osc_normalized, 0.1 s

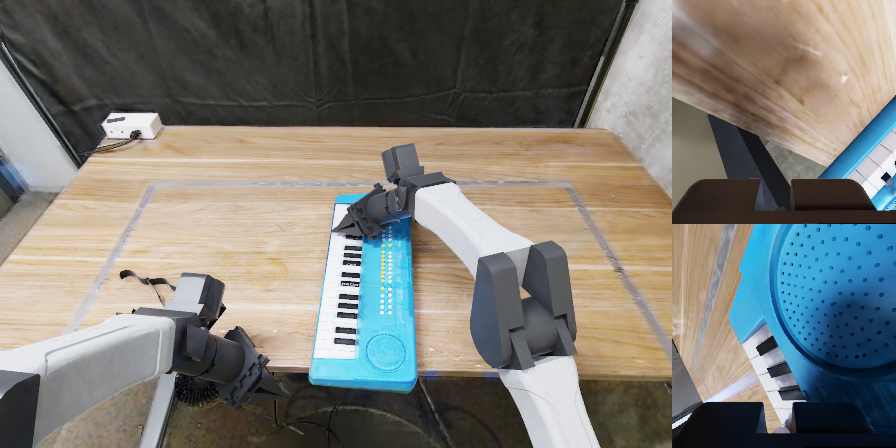R 569 36 45, 41 59 -70, -50 -49 -71, 0. L 246 112 20, 16 -51 -84, 63 -61 49, 0. Camera 29 25 621, 69 2 -72, 1 -100 -1

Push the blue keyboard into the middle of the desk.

[-0.008, -0.041, 0.034, -0.039, -0.053, 0.044, 1.00, 0.003, 0.008, 0.003, 0.025, -0.060, -0.050, 1.00]
